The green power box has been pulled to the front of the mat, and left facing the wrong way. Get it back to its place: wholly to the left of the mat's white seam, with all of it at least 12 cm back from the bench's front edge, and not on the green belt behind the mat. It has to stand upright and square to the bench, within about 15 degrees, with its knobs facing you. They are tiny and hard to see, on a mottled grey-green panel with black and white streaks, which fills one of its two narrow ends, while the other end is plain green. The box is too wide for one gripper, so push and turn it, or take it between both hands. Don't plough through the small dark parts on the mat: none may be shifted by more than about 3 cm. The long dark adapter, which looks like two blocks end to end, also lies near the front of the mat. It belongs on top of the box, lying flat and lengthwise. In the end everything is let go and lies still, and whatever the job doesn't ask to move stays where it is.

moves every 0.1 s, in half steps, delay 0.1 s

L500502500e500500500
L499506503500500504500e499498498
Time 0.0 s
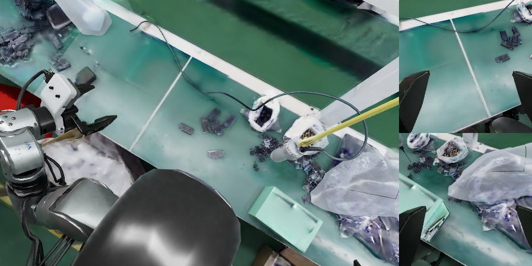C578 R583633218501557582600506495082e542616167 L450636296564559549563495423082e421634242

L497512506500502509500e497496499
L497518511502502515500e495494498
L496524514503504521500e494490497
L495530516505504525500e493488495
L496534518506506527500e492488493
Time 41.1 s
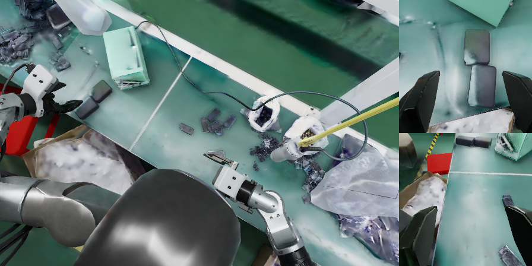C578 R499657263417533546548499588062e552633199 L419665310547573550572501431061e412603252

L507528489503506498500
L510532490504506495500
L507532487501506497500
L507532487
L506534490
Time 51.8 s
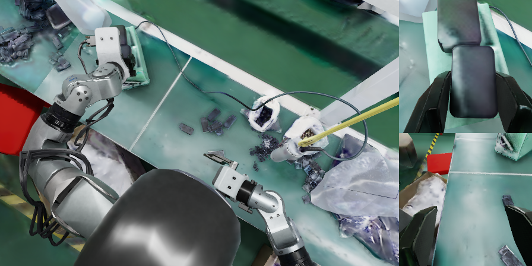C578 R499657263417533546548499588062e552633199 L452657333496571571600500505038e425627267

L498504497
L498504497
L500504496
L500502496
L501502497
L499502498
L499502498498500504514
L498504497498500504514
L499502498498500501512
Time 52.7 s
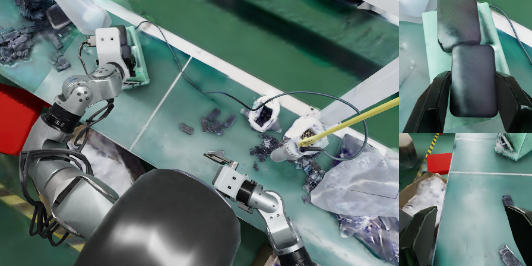C578 R499657263417533546548499588062e552633199 L451657333495571571600502505044e425627267

L504496502
L504496502
L504496502
L503498501
L503496489502500499507
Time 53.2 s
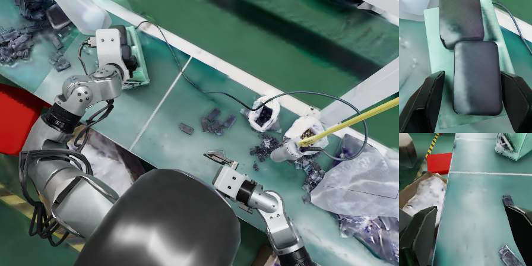C578 R499657263417533546548499588062e552633199 L451658333495571570600503505051e425627267

L502492478504500500507
L503492480
L503488480506500499500
L503486477507500501500
L503484473509500500500e500522475
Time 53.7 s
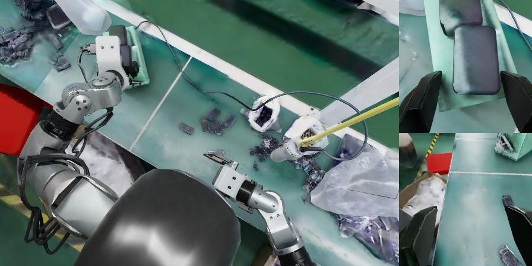C578 R499657263417533546548499588062e552633199 L451658328496570571600502504057e424628263

L503484477509498500500e503522477
L503482480510498501500
L504484479511498503500
L508484477513496502500
L515490487512494500492
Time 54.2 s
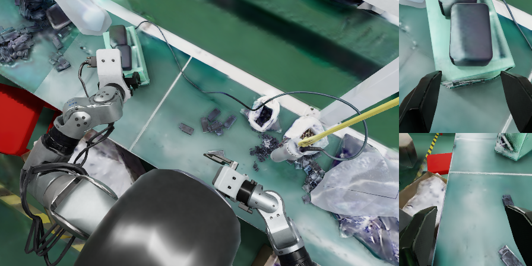C578 R499657263417533546548499588062e552633199 L453657321496568573600502504057e424632258

L522498494510492501492
L527504499510492501500
L521502500508494502500
L520504503508494502491
L524506505508492502491
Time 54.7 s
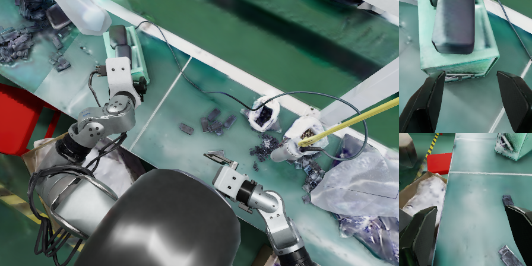C578 R499657263417533546548499588062e552633199 L458659319493565576600502508048e427637257

L526508506508492502500
L525510507508490502500
L516506505505494502500
L516506507505494502492
L518508508508492502492
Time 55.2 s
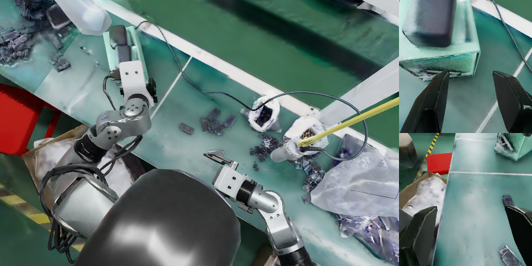C578 R499657263417533546548499588062e552633199 L463662320489563577599502513038e434642258

L524510510510490501495
L523510508508490502500
L520512514508492502492
L514514517508492502492
L511514519510492501500e532516496
